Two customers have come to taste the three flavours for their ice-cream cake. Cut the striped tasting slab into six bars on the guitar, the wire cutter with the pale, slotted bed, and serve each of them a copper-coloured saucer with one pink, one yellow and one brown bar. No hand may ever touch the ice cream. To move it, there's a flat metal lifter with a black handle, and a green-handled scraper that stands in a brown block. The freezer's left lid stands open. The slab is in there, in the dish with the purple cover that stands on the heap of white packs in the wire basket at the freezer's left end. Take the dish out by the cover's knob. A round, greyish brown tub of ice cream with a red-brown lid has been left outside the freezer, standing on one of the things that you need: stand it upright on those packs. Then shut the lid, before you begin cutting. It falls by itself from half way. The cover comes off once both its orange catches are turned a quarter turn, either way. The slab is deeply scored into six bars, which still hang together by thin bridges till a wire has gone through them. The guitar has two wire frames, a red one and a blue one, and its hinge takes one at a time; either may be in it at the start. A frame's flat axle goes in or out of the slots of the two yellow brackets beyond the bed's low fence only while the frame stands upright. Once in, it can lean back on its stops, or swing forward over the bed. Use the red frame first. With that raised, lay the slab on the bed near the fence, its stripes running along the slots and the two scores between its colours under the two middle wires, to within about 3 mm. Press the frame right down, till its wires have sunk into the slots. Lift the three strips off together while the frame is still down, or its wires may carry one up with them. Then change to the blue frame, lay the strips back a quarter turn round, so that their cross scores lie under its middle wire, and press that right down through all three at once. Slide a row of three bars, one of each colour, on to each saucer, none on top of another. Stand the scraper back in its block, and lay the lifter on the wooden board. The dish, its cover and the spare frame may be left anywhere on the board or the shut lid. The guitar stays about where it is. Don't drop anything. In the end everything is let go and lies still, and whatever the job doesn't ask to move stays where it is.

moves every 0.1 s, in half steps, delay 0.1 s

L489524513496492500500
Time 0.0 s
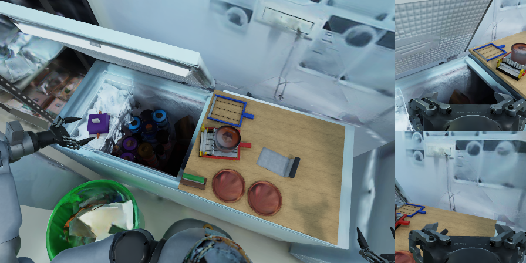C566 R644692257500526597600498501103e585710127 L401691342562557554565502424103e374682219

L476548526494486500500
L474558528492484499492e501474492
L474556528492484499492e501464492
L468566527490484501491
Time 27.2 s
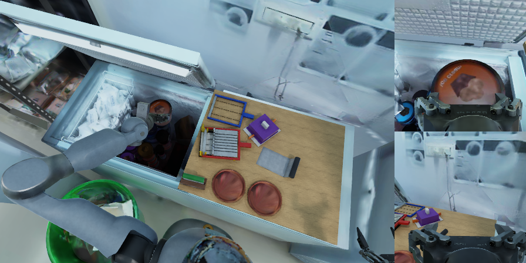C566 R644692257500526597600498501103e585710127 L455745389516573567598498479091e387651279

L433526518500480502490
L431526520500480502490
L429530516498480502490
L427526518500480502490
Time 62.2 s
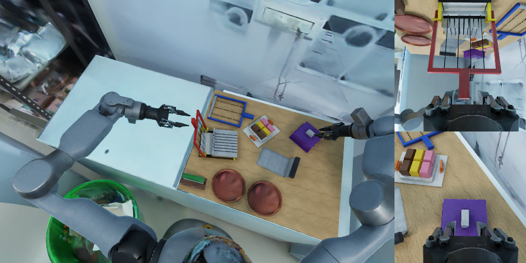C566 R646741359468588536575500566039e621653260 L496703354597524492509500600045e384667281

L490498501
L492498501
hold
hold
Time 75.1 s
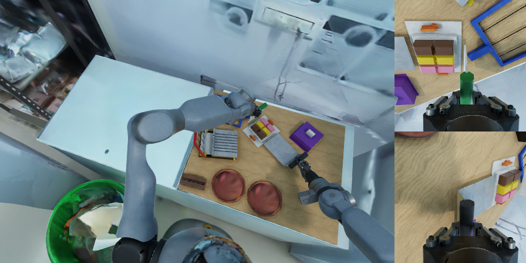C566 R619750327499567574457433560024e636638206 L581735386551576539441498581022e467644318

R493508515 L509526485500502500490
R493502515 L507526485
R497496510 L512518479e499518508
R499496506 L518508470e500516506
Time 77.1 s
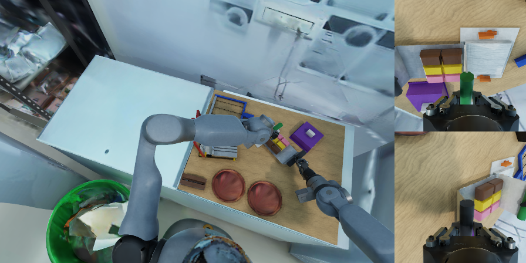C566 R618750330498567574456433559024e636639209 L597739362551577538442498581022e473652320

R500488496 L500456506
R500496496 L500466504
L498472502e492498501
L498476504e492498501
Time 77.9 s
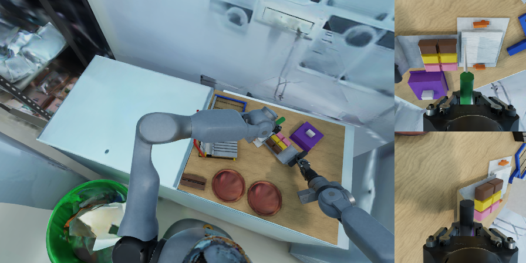C566 R619748329498566575456432559024e636638206 L596728363551577539442498581022e471648319

L500488502
L500488502
L498488502
L498492504
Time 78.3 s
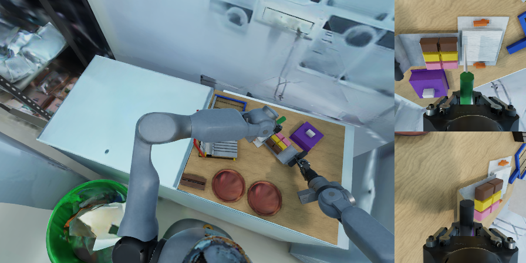C566 R619748329498566575456432559024e636638206 L596726363551577538442498581022e471647319

L498496504
hold
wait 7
R492494503500496502490 L495496492500498500490
R484488505500492502490 L489490483500494500490
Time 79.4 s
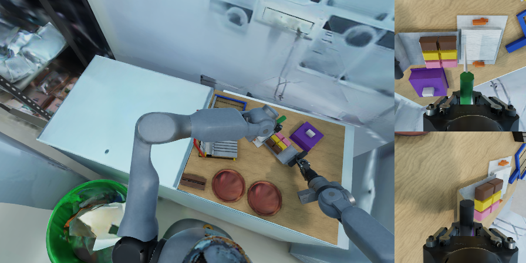C566 R618748329497566575456432559024e636638206 L596725363551577539441498581022e470646319

R481480512500490500490 L482486475500492500490
R475476514502488498490 L478484472498490500490
R465470519502484498490 L466480475498484500490
R455470518500480500490 L458476475500482500490
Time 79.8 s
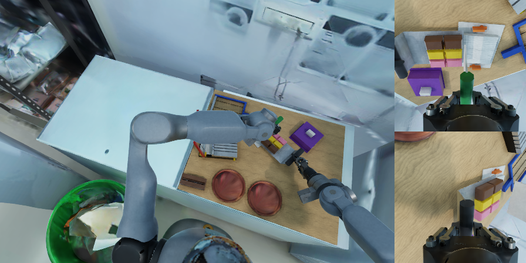C566 R613745330491567574452432555024e635637207 L591722360547577543434498575022e467643318

R450468524502478500490 L448476472500480500490
R448470526502476498490 L442480473500476500490
R442476525500474498490 L442482473500476500490
R442478525500474500490 L444486473500476502490e476494498
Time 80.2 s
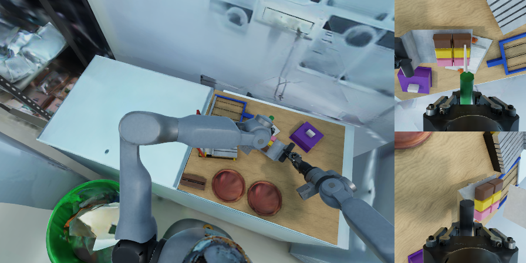C566 R602740334478567571443432546024e633633210 L579717357539577551422499562022e461639316

R442482525502472500490 L444488477500474502490e480498500
R442486527502472500490 L448494474498474500490
R440492525500474500490 L446498478500474500490
R438496527500474500490 L448498482500474500490
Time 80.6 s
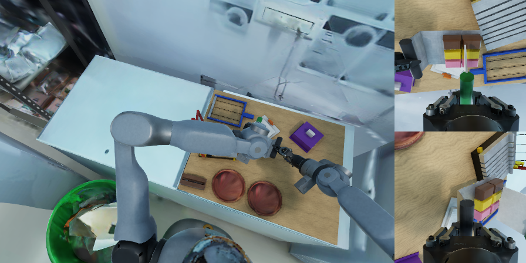C566 R589736338464566566435432533024e631631218 L567715353527577558411498545022e458637315

R438500525500472500490 L450506482500474500490
R442504525500474500490 L455508486500476500490
R467502519500486500490 L473508488500486502490e507474483
R471504516500488500490 L479510494500488502490e512470481
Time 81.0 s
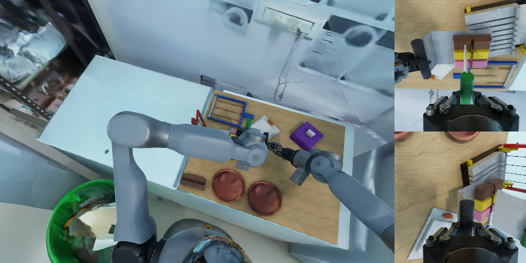C566 R577736342453567558430432521024e628631229 L557715351517577562404499528022e457635313

R467508515500484500490 L480508496500486500490
R465508513500484500490 L477512494500486502490
R477506514500490500490 L485512493500488502490
R479506512500492500490 L492512495500492500490e517478485
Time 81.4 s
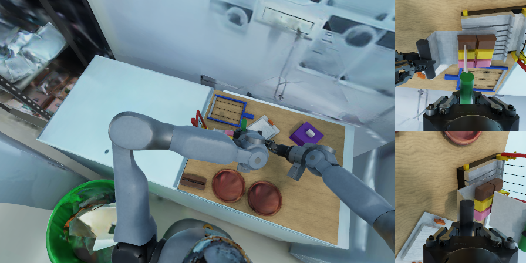C566 R571738344447567552427432513024e626632235 L553717351510577563402498518022e459631311

R481506510502492500490 L492512497500494500490e514474481
R485504507500494502490 L492506499500494502490
R491502507 L496506496
R493502507500498500490 L498506500500496500490
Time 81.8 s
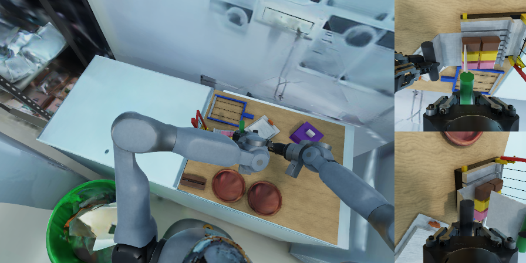C566 R568739345445567550427432510024e625633238 L552718350507577564401498513022e462628309

R488502505500496500490 L498508500e513488491
R486504505 L500510498500496502490e517486489
R489504507500496502490 L500504500500496500490
R491502507 L500506498500496500490
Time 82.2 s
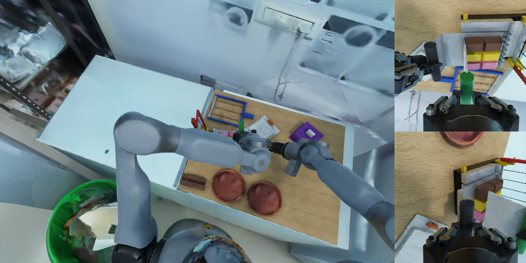C566 R566740346444567548427433508024e624633240 L552719350506577564401498511022e464626308

R494502504 L498504500
R496500502 L500506498
R496500502 L498504498
R496500502 L498506498
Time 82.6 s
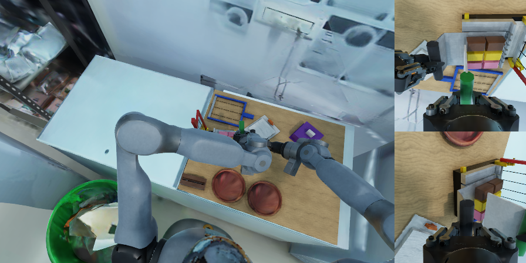C566 R566740346443567548427432507024e624633241 L552719350505576564400498509022e465626307

R496500502 L498506498
R496500502 L498504498
R496500502 L498504498
L500504498
L500504498
L498504498
L498506496
L498506496
L498506496
R494504502500498498490 L500526496
R488510503500498496490 L500546496498500502490
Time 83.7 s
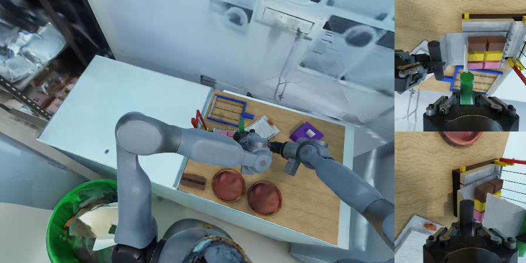C566 R565740347443567548427432507024e623633242 L552720350505576564400499509022e465626308

R484512503500498496490 L496548494
R484514501500498496490 L492538497
R490510501 L486532499
R496504498 L482530500
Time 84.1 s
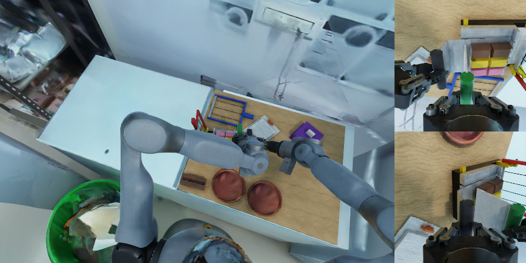C566 R562742348444568547425434506024e622633244 L551727350504577564400498509022e467629309

R520500496 L488518499
R538500495 L498508496
R552500496
R552500498
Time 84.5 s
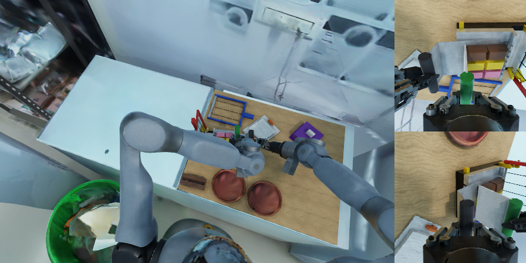C566 R566743347444568546425434506024e623634243 L549730350504577564400498509022e466630310

R552500498
R552500498
R552500496
R552500496
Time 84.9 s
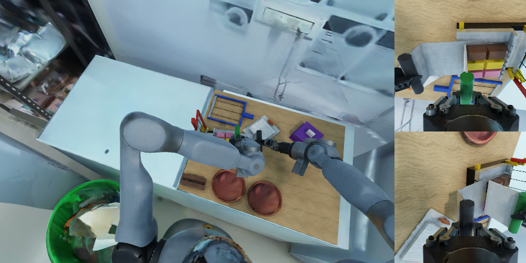C566 R575742346444568547425434506024e625635240 L549730350504577564400498509022e466630310

R552502496e500496494
R552502496e498494496
R552502494
R552502494
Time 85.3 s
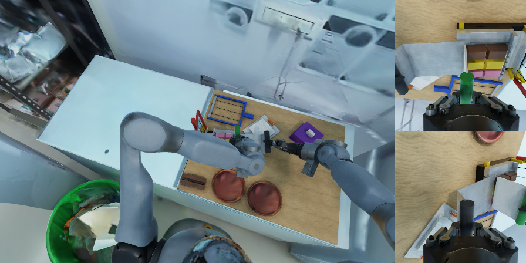C566 R584742346443568547425434506024e626635239 L549730350504577564400498509022e466630310

R557502487500506500490 L506496500
R563502481500512500490e506490475 L514492499
R562502475500512500490e502484474 L514470501
R558500473500512498490 L508450501
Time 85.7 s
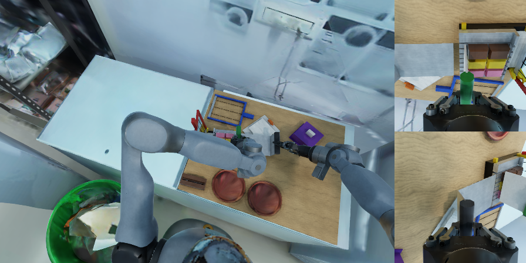C566 R595742343445567550426433509024e628635235 L551730349504577564401497510022e467630310

R560500473498512500490 L506460505
R556500475498512500490 L502484506
R537502483500506500490 L498498504
R529500486500506500490 L498498502
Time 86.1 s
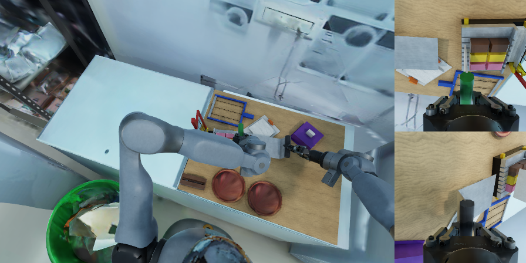C566 R606741339449567554427433514024e630634229 L552724350505577564401498510022e466628309

R533500485498508500490e494486495 L498498502
R535502483498508500490e490484497 L498498502
R525504486 L498498502
R517498491 L498498502
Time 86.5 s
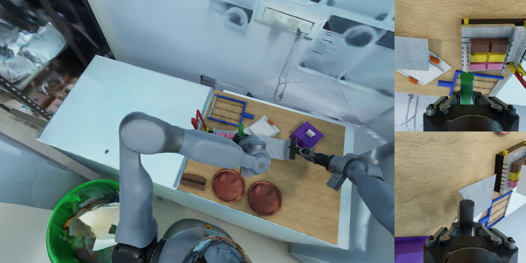C566 R611740337451567557428433517024e629633227 L552724349504577564400498510022e466628309

R515492493500502498490
R513492493
R511496491e488484503
R509498491498502500490e487484507
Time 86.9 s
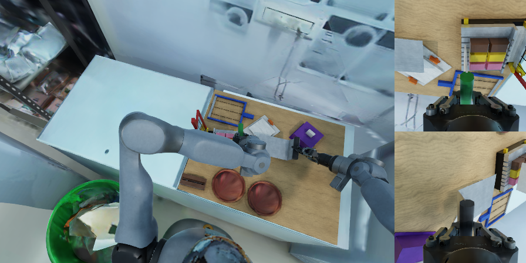C566 R614738337452566557428433518024e629632226 L552724350504577564400498509022e466628309

R511496493 Le503492494
R509496493 Le503492494
R507498493
R507500493
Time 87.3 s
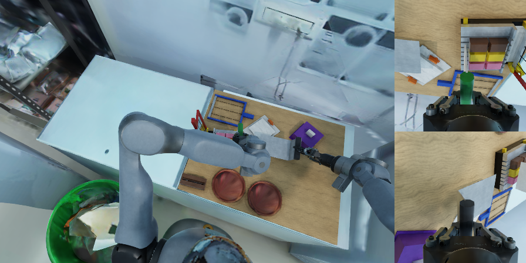C566 R615737336452566558428433518024e628630226 L552724350504577564400498509022e467627308

R506502496e492492503
R504504496e492492505
R504504496
R504504496
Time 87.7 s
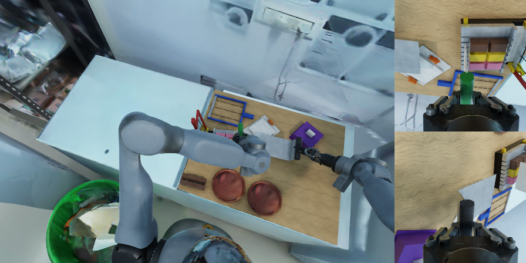C566 R615737336452566558428433518024e627629227 L552724350504577564400498509022e467627308

R504504496
R504504496
R504504496
R504504496
R504504496
R502502498
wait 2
L489486487504514502490
L478474474510530503490
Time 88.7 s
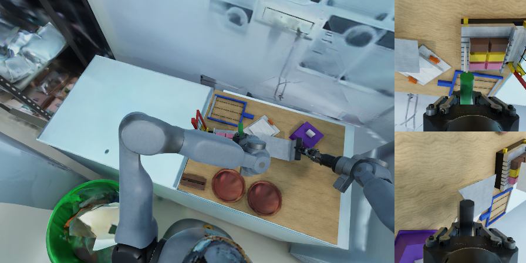C566 R615737336453567558428433519024e627629227 L552723350505577564401498511022e465626307

L469476464513536507490
L464488459511536509490
L463496463509538509490
L461500465509538509490
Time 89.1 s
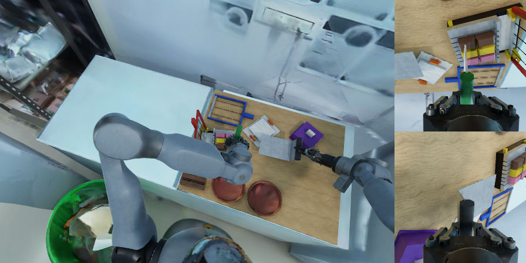C566 R616737335453567557428433519024e627629227 L547718344519571568407492535022e452622304

L459506467507536509490
L459510467507536509490
L457512469505536508490e402524484
L457516467503538510490e396532483
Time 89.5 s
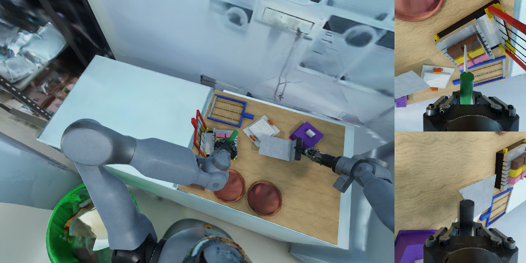C566 R616737335453567557428433519024e627629227 L539718339533568565420484558022e435622299

L455516468501536510490
L457516467501536508490
L457514467499536508490
L457516465497536508490
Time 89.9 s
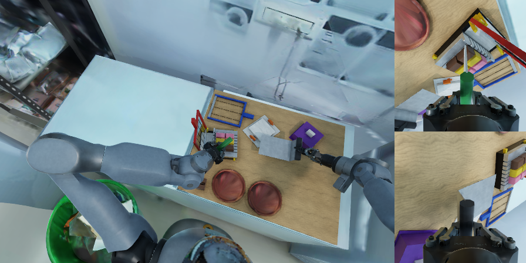C566 R616737335453567557428433519024e627629227 L531721333546570555441478578022e414631294

L459512469497536506490
L457512467495536506490
L459510465495534506490
L459508465492534505490e441546447
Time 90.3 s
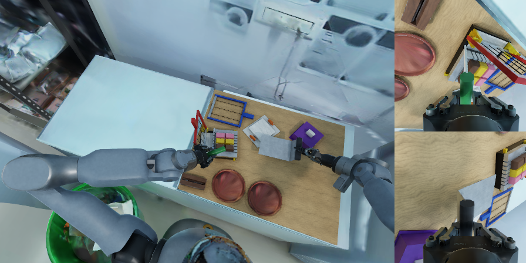C566 R615737335453567557428433519024e627629227 L522723326555574538467478592022e394644284

L459508463490534503490e451540446
L457506465490532503490
L458510459488532501490
L458514459488532501490
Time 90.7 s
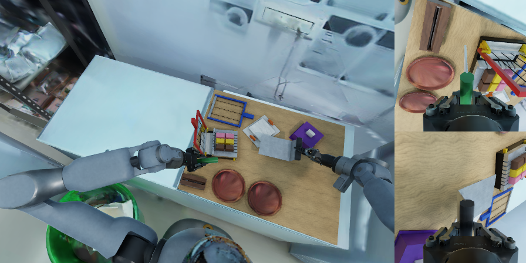C566 R615737335453567557428433519024e627629227 L514726316560578517493484598022e384654275

L463518463488528499490e480528472
L469516470488522497490e486514475
L472514478492516499490
L485508489496508498490
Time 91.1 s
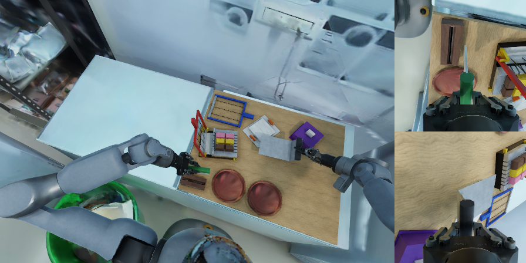C566 R615737335453567557428433519024e627629227 L506730308562579498513492599022e380661270

L491508489496506498490e497492490
L489510489496508498490e499486490
L487510489496506498490
L489508493498504498490
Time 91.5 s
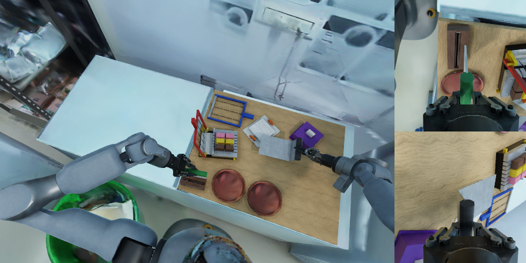C566 R615737335453567557428433519024e627629227 L503732306562578492519495598022e379662268

L493506493498504498490e502482496
L495506492498504500490e506468498
L492508497498504502490
L493508493
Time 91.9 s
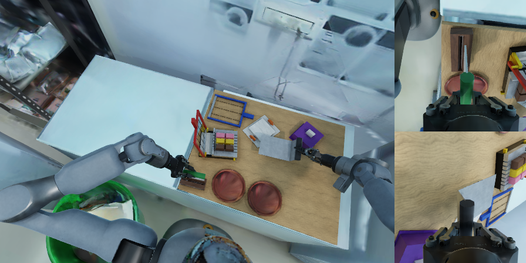C566 R615737335453567557428433519024e627629227 L502733304562577488522497597022e379661267

L494506495498504498490
L498502494e502492498
Le502488500
hold
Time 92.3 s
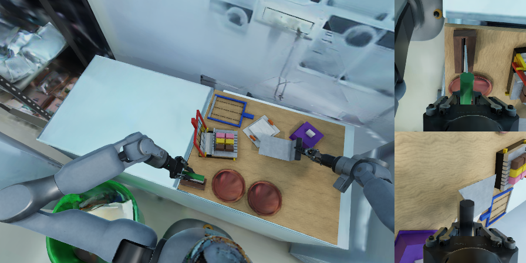C566 R615737335453567557428433519024e627629227 L501734303562577485525498597022e379661266

hold
hold
L500510498
L498520496
L500530496
